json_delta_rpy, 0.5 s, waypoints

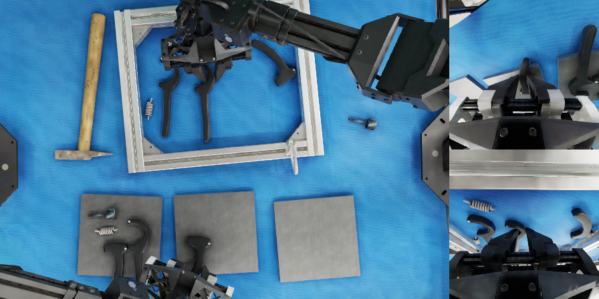R 165 15 13, -34 -4 -94, 11 -99 1, 15. L -197 45 28, 12 -18 -98, 35 93 -12, 16. Camera 1 -3 836, 2 -1 -100, -2 -100 1

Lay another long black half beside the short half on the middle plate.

{"right": {"position": {"x": -4.9, "y": -0.4, "z": 56.4}, "rotation": {"roll": 1.1, "pitch": -0.8, "yaw": -0.2}, "grip": 0.00}, "left": {"grip": 0.00}}
